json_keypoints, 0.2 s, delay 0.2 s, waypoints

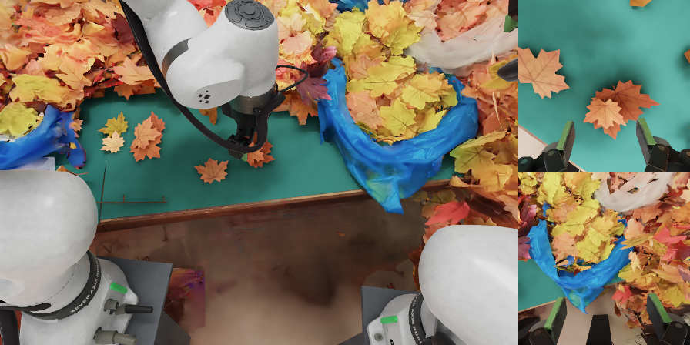R 347 -358 401, 49 -1 -87, 2 -100 2, 86. L 350 41 59, 8 0 -100, 91 -40 8, 68. Camera -119 -9 703, 52 3 -85, 11 -99 3
{"right": {"points": [288.4, -356.6, 505.8, 345.7, -304.9, 399.8, 347.7, -410.4, 402.0]}, "left": {"points": [340.1, 41.5, 179.0, 390.2, 23.6, 62.8, 309.9, 58.6, 56.0]}}

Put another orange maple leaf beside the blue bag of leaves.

{"left": {"points": [344.8, 40.6, 149.0, 394.8, 22.8, 32.8, 314.4, 57.1, 26.0]}}
